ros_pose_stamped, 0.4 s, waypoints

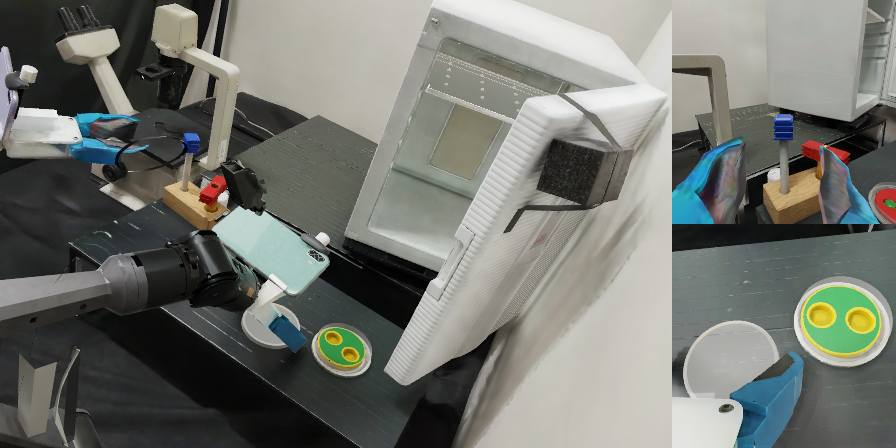R 307 -354 163, 66 -15 -73, -22 -97 0, 104. L 391 -6 295, 79 -61 3, -61 -79 -1, 45. Camera -268 -525 775, 81 18 -56, 39 -87 29
right_pose: {position: {x: 0.3067, y: -0.3538, z: 0.1627}, orientation: {x: 0.925, y: -0.104, z: 0.363, w: 0.042}}
right_gripper: {position: 0.1042}
left_pose: {position: {x: 0.3908, y: -0.0065, z: 0.2952}, orientation: {x: 0.657, y: -0.229, z: 0.681, w: 0.230}}
left_gripper: {position: 0.0447}

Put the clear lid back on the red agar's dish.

right_pose: {position: {x: 0.3085, y: -0.3544, z: 0.1633}, orientation: {x: 0.924, y: -0.104, z: 0.365, w: 0.042}}
right_gripper: {position: 0.0901}
left_gripper: {position: 0.0452}
